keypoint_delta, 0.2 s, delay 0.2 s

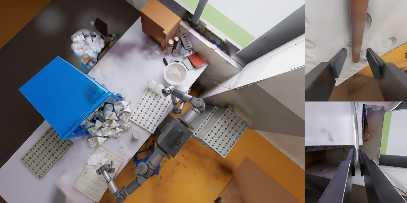R 454 1485 287, 44 23 87, 10 -97 21, 6. L -505 1460 -655, 6 94 -33, 100 -6 1, 34. Camera 1511, 0 99 11, 100 0 0

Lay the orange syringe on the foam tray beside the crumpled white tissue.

R484452485502495500501506498 L501436501495501500504500500
